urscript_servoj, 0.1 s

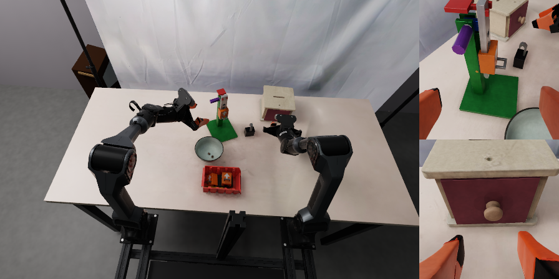R joints 7 113 -43 16 -35 -9, 459 -277 83, 86 -7 -51, -8 -100 0, 50. L joints -10 98 -61 -78 43 104, 404 89 215, 47 -73 -50, -84 -54 1, 90. Camera -193 48 943, 54 0 -84, 2 -100 2
servoj([0.1282, 1.9758, -0.7488, 0.2835, -0.6053, -0.1646]) # right
rq_move(127) # right
servoj([-0.1732, 1.7070, -1.0731, -1.3628, 0.7491, 1.8202]) # left
rq_move(25) # left

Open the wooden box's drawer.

servoj([0.1300, 1.9762, -0.7589, 0.2932, -0.6062, -0.1691]) # right
